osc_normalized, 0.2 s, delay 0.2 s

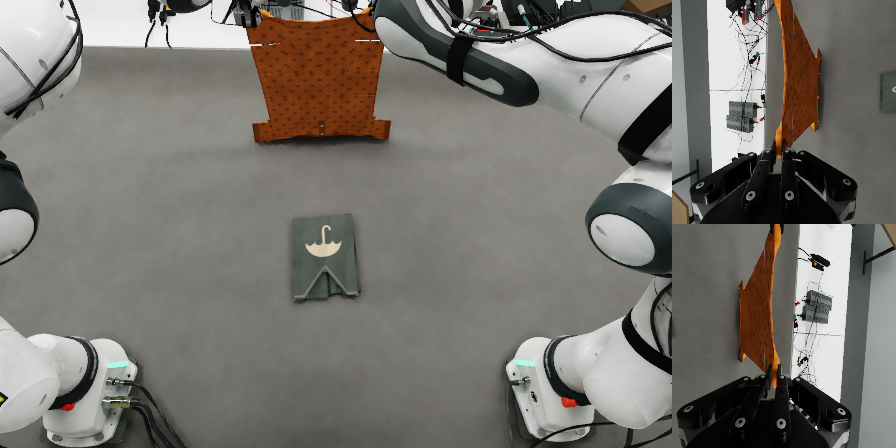R 673 -95 436, 49 11 -87, 87 3 49, 11. L 666 146 428, 42 -5 -91, -91 -7 -41, 12. Camera -49 4 1023, 39 -3 -92, -1 -100 3

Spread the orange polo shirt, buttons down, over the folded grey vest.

[0.001, 0.002, 0.000, 0.000, 0.000, 0.000, 1.00, 0.002, 0.000, 0.001, 0.000, 0.000, 0.000, 0.99]
